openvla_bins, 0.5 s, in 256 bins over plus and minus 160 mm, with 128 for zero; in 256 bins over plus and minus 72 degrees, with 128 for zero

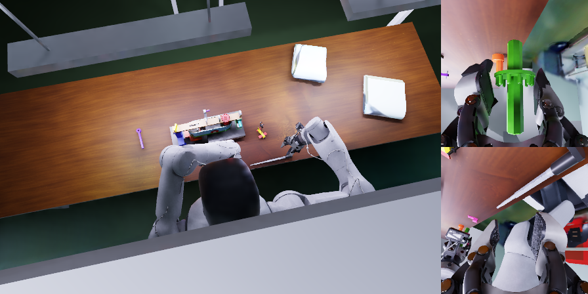R 344 11 1341, -40 35 85, 74 67 8, 41. L -84 124 1352, -52 40 75, 38 90 -22, 46. Camera 1425, -1 -23 -97

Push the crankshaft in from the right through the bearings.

140 135 133 122 134 141 84 128 128 128 128 128 128 61
